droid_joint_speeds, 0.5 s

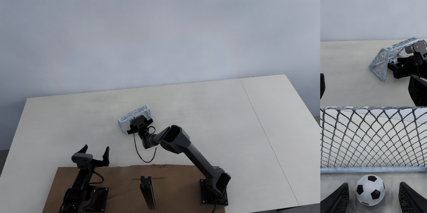R joints 51 141 -75 33 -45 -17, 427 95 21, 82 43 -38, 47 -88 1, 57. L joints -4 0 -1 4 19 -5, 184 258 180, 96 -17 -24, -17 -99 2, 100. Camera -184 -33 1050, 57 -2 -82, -5 -100 -1

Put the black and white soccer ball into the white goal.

[0.20, -0.51, 0.74, 0.12, -0.24, 0.10, 0.42, 0.00, 0.00, 0.00, 0.00, 0.00, 0.00, 0.00]
